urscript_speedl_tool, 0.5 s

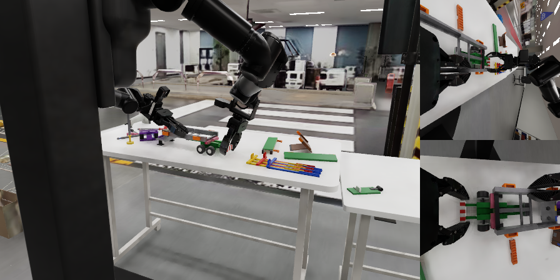R 75 395 1237, -30 94 17, 53 2 85, 67. L -115 333 1291, 76 47 -44, -50 0 -87, 12. Camera 412, 0 27 96, 100 0 0

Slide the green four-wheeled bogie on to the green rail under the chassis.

speedl(in_tool([-0.027, 0.001, -0.026, 0.01, 0.08, -0.05]), a=5) # right
rq_move(85) # right
speedl(in_tool([0.000, 0.000, 0.000, 0.00, 0.00, 0.00]), a=5) # left
rq_move(255) # left
